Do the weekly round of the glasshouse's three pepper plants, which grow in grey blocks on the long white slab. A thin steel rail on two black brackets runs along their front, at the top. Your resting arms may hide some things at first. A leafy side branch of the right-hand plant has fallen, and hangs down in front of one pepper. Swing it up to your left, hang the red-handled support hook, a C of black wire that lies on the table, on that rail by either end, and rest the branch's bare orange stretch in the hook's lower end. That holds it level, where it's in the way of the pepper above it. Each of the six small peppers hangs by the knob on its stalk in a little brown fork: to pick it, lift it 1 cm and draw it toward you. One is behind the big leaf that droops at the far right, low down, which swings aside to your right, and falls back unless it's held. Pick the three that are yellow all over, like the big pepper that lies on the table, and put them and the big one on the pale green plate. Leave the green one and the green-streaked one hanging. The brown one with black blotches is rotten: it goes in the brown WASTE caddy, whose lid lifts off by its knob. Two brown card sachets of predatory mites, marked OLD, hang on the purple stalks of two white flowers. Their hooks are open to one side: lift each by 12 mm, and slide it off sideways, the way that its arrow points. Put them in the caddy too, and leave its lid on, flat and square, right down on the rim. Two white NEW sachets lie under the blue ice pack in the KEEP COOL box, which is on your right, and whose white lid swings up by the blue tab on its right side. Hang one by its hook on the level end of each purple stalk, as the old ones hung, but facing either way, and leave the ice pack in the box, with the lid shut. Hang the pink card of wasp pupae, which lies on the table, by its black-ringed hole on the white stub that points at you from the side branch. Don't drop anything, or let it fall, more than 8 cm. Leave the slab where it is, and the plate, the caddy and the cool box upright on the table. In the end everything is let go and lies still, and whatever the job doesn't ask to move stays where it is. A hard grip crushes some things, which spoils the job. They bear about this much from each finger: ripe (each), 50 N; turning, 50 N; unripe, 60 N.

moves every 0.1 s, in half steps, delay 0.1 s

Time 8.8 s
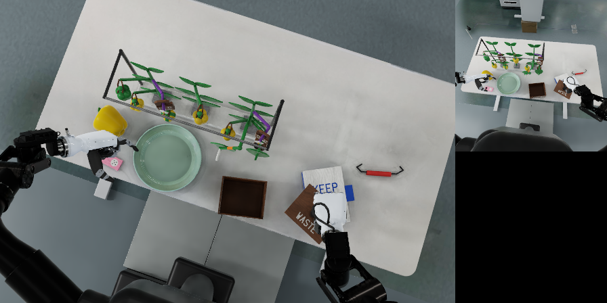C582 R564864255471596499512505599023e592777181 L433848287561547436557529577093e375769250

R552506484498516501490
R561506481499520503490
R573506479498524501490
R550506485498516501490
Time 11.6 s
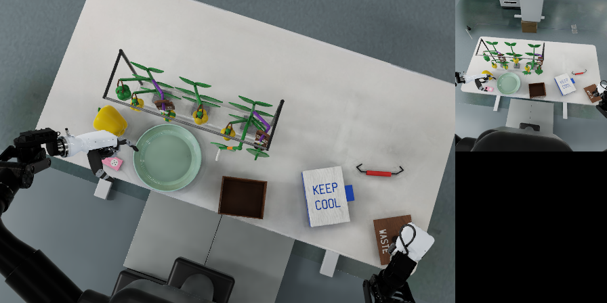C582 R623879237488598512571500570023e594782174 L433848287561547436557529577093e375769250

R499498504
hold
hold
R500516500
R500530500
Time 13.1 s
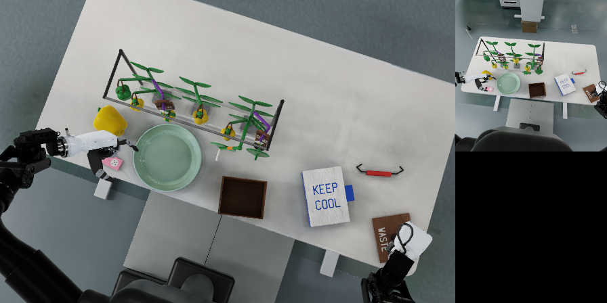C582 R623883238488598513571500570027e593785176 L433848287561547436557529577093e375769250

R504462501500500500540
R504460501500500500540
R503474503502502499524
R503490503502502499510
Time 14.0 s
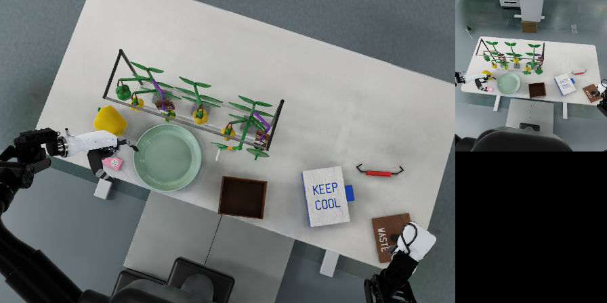C582 R623876238488598512572500570069e594781173 L433848287562547437557529577093e375769250

L546494512500488487500e504510505
L568492515497482484500e504516507
L582490516491478480500e504522507
L587492513486472477500e505528509
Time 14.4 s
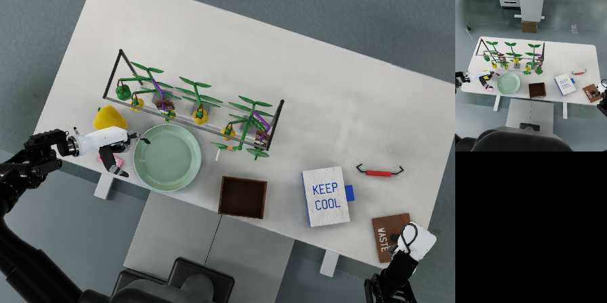C582 R623876238488598513572500570069e594781173 L444845292573539444550524583093e376772250

L587494508480466477500e504530507
L587494502471464476500e506534506
L581500496461464478500e506536504
L573506484454466482500e505538502
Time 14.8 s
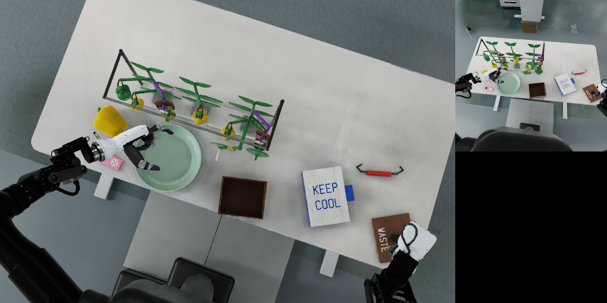C582 R623876238488598513572500570069e594781173 L462842296591517462531531590093e377778252

L566512471446468485500e504538499
L557514457442472486500e503538497
L551518445441478488500e502536495
L545516440444484490500e502534495
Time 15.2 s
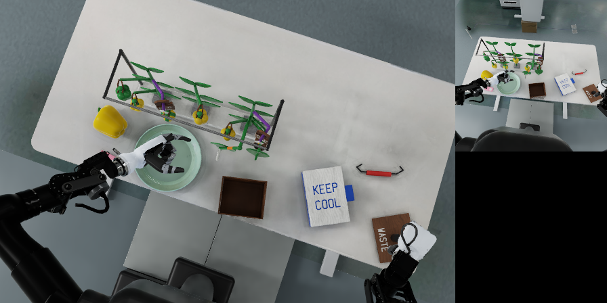C582 R623876238488598513572500570069e594781173 L475842291599495484516561578093e378785251

L540512438449490492500e502530495
L531508441456494494500e502526493
L524506452467498496500e501520496
L512504468480500498500e501512497
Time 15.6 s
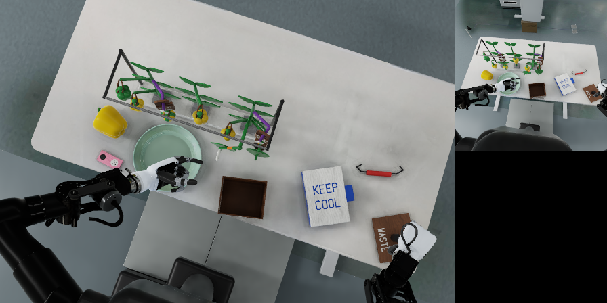C582 R623876238488598513572500570069e594781173 L483844280599486495515583554093e378790250

L506502485491500499500e499504498
L501502497
hold
hold
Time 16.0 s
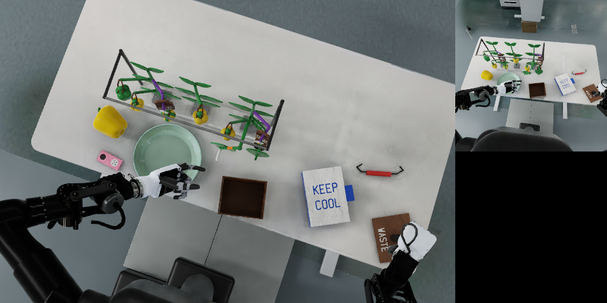C582 R623876238488598513572500570069e594781173 L484845277599485496515586548093e378792250

hold
L503498501e502502499
L509498508495494498500e505508502
L518498515487488492500e512518504
L529494522479486488500e516528505
L536494526472482486500e523536507
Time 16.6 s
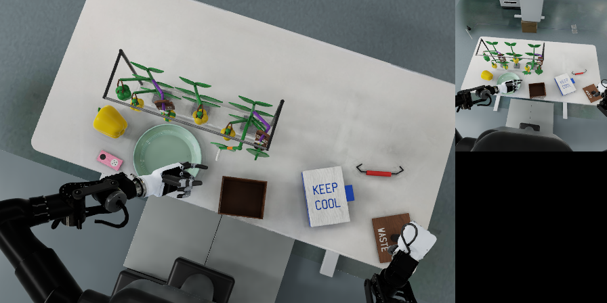C582 R623876238488598513572500570069e594781173 L486844280598481503516589543093e380794251

L543496526464480483500e529542505
L549494526457478479500e535548503
L553494524450478477500e539552502
L555494519444478473500e544554498
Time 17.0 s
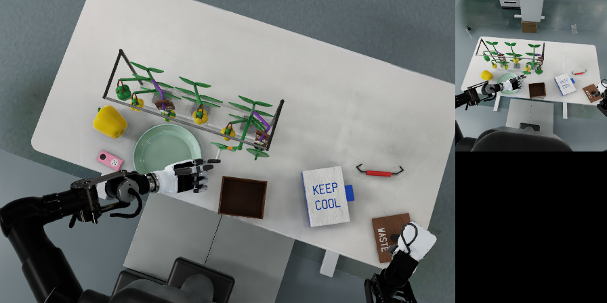C582 R623876238488598513572500570069e594781173 L495842287592472526524595520093e386802251

L556492517439478470500e546556493
L557490512436480467500e549558488
L556488508433482464500e550556485
L553486505429484461500e550554481
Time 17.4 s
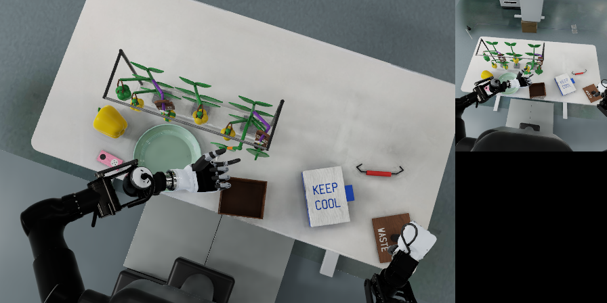C582 R623876238488598513572500570069e594781173 L506839292578470554545588483093e395813250

L550482504429486459500e551550476
L545482502431488458500e550546474
L539480502435490459500e548540473
L531480504440492461500e545536472
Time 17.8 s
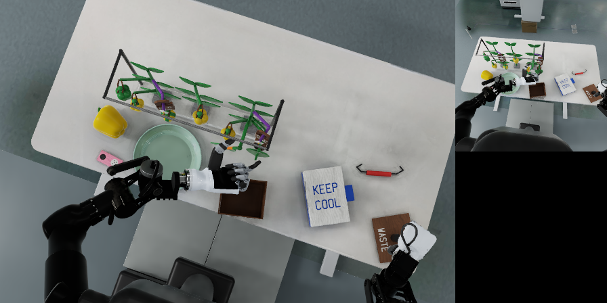C582 R623876238488598513572500570069e594781173 L515834294564482575571552452093e405823246

L523482507447494463500e542530473
L519486506452496466500e536524475
L515488506461496473500e529518480
L510490503474496479500e520514485
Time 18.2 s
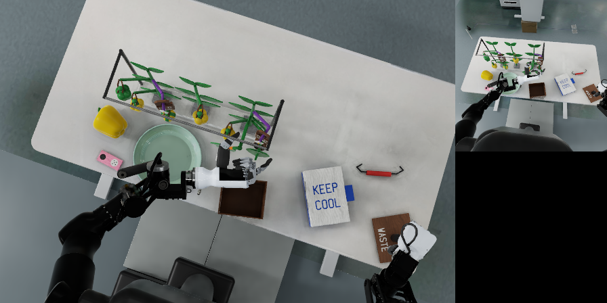C582 R623876238488598513572500570069e594781173 L519829296557496582582512444093e412828241

L504496501485498488500e511508490
L501500502494500496500e505504496
hold
hold
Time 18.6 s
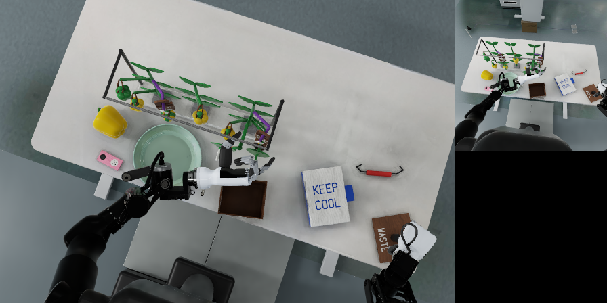C582 R623876238488598513572500570069e594781173 L520829297556500583583500444093e415830239

hold
hold
L508498510500500500479
L515498518500500500479
L513496514500500500493
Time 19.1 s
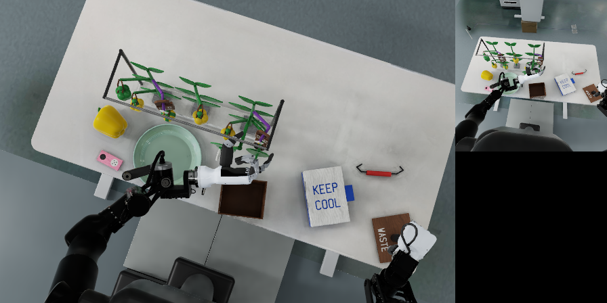C582 R623876238488598513572500570069e594781173 L521829298556500583583500444078e416829240

L515496514500500500480e503476533
L517498519500500500479e503470541
L507494525504500501493
L505494513
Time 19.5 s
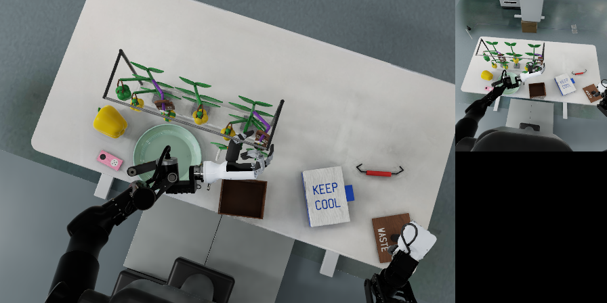C582 R623876238488598513572500570069e594781173 L524829301556501583583500444053e417826245

L504500505
L504500501500500500474e496486514
L504500499500500500474e494488513
L496496508503500501489
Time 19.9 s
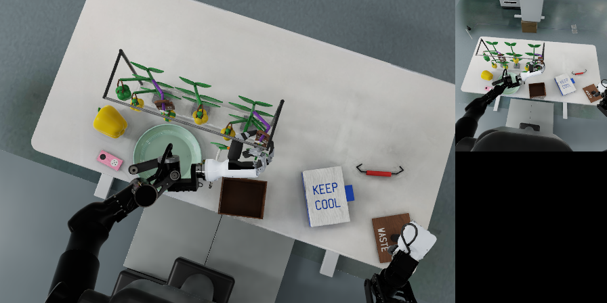C582 R623876238488598513572500570069e594781173 L525829302557500582582499443041e418824247

L497500503501500502489
L498500501500500500489
hold
hold
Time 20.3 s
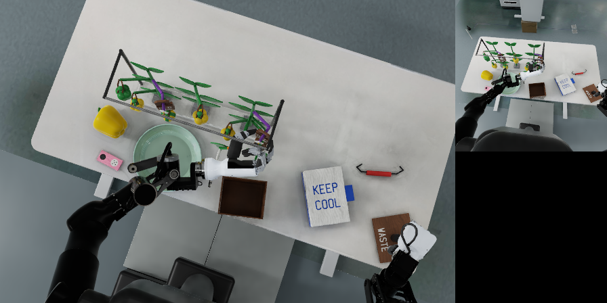C582 R623876238488598513572500570069e594781173 L524828302557500582582500443041e418823248

L499494496
L497488492
L497484491e480488511
L496486493e479484513
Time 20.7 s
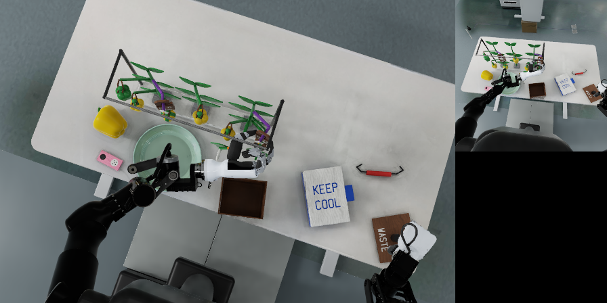C582 R623876238488598513572500570069e594781173 L524827301557500582582499443041e417823248

L501486496
L512494492
L515498488
L517498488
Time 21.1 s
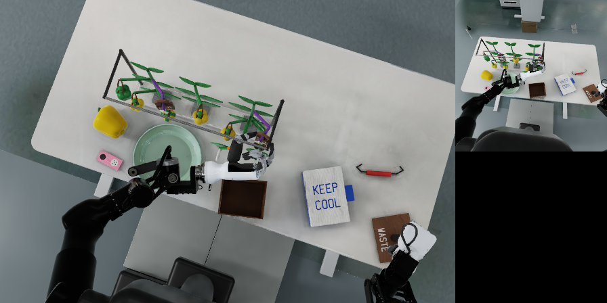C582 R623876238488598513572500570069e594781173 L525826300556500583583500444041e415822249

L515498488
L515498488
L514498491e503490509
L512498492e504488511
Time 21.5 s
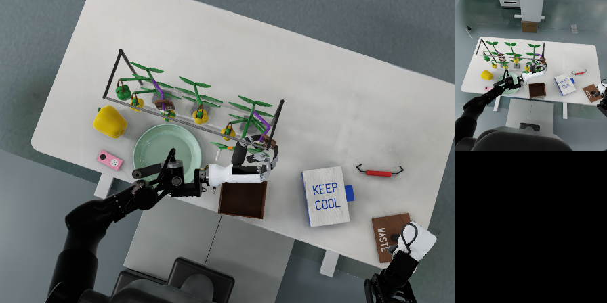C582 R623876238488598513572500570069e594781173 L528826297556501583583500444041e417822249

L508492499
L507496496
L508500493
L506498492
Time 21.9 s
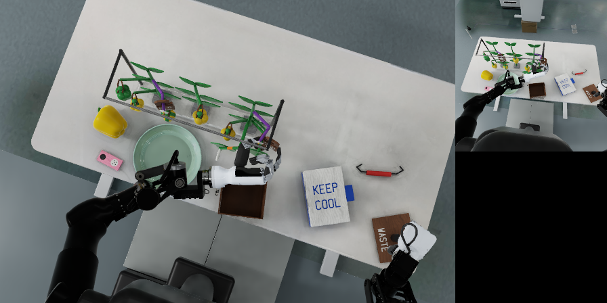C582 R623876238488598513572500570069e594781173 L529826297556500583583500444041e417821250

L503498490
L501500489
L501502491e494492506
L501502491e494490508
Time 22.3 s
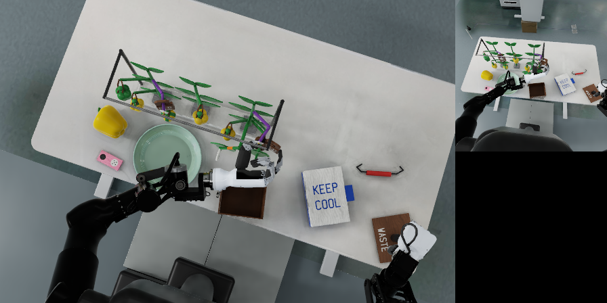C582 R623876238488598513572500570069e594781173 L530826295557500582582500443041e417821250

L499492496
L499496492
L501500491
L501500491
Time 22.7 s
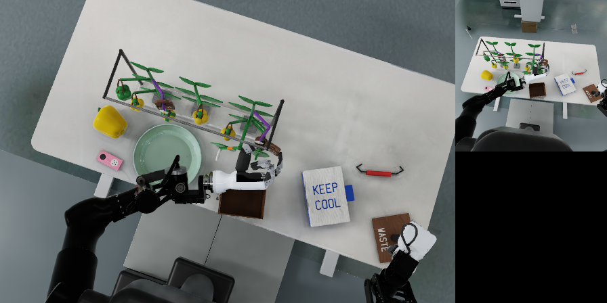C582 R623876238488598513572500570069e594781173 L530825294556500583583500444041e417820251

L500500494
hold
hold
hold
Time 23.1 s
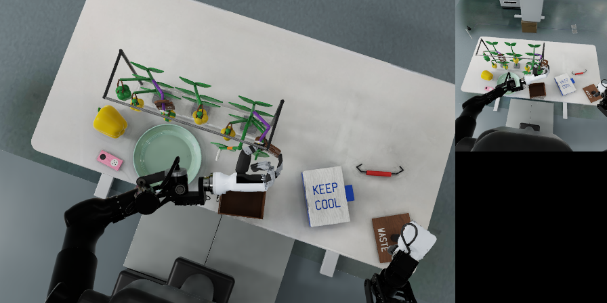C582 R623876238488598513572500570069e594781173 L530825293557500583583500443041e416820251

hold
Le500500500
L501500497503500501490e500500500
L502500495508502504490e501498502
L503500490510504505490e501498502
L507500489512504504490e501498502
L508500487515504506490e501496504
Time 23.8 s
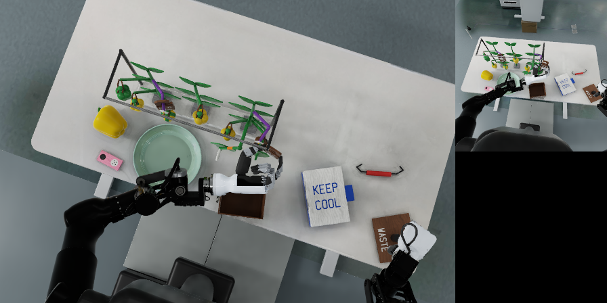C582 R623876238488598513572500570069e594781173 L530826291558497581582505442041e416820251

L509498484517506507490e501496504
L509498482522508507490e501494504
L508500480524508509490e500494506
L509502478527508510490e500494506
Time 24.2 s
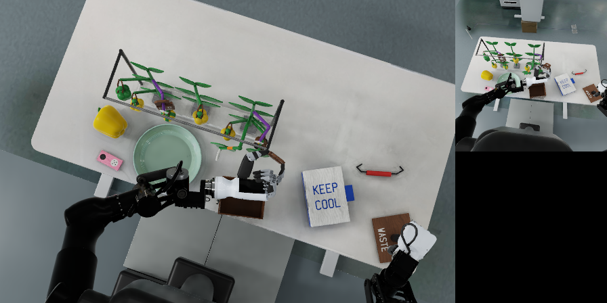C582 R623876238488598513572500570069e594781173 L532826288562489578578518440041e416819252

L509502476529508509490e500494506
L509504476529510511490e500492506
L510504473532510512490e501492508
L509506471536512511490e503492508
